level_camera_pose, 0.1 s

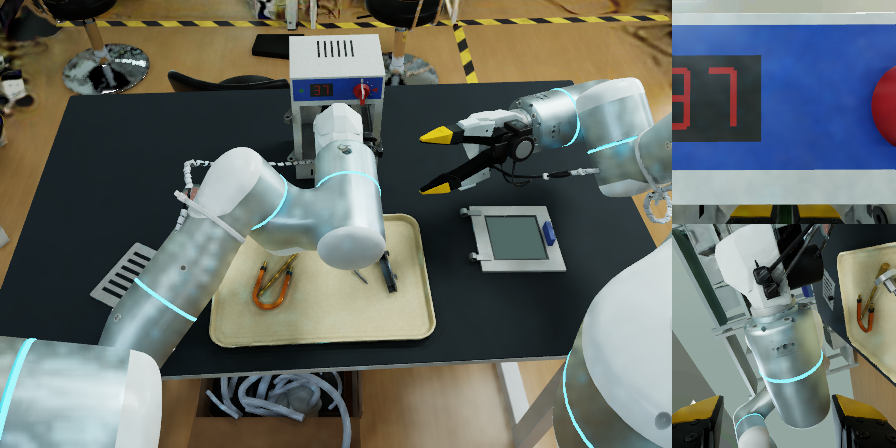R 146 639 622, -93 -5 -36, 7 95 -31, 79. L 4 698 853, -5 3 100, 100 0 5, 8. Camera 857, 1 79 62, 100 -1 0
R536660405407495464507595469079 L501674463495503600600500505008

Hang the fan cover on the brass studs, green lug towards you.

L501674464495503600600500505000
